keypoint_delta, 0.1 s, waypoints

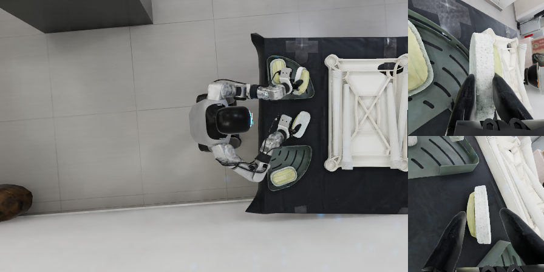R 367 1896 21, 64 62 46, 77 -53 -35, 52. L 381 1865 228, 69 61 38, 70 -69 -18, 21. Camera 1987, -4 100 -2, 100 4 0

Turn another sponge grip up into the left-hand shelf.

R500500501503498497496503500 L452495483504515397540487399
